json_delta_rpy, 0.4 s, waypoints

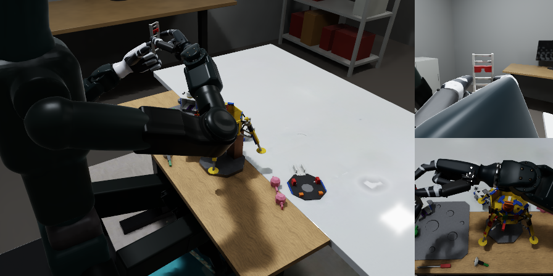R 373 179 388, -40 90 13, 91 41 2, 30, tips -29 55 214, -22 102 208, -28 67 143, -46 80 131, -69 90 130. L 371 181 359, 31 -74 60, 91 40 3, 53, tips 4 56 219, -1 127 214, 16 74 153, 34 84 140, 58 94 142. Camera -34 -789 747, 42 69 -58, 85 -52 -1

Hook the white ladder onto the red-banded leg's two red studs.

{"right": {"position": {"x": -0.2, "y": 0.0, "z": -0.5}, "rotation": {"roll": 0.3, "pitch": 0.1, "yaw": -0.1}, "grip": 0.00, "middle": {"middle_x": 0.1, "middle_y": 0.1, "middle_z": -0.1}}, "left": {"position": {"x": 1.0, "y": 1.7, "z": 2.0}, "rotation": {"roll": -0.6, "pitch": -0.1, "yaw": 0.6}, "grip": 0.00, "thumb": {"thumb_x": 2.6, "thumb_y": 11.7, "thumb_z": -0.5}, "index": {"index_x": 2.1, "index_y": -8.1, "index_z": -0.1}}}
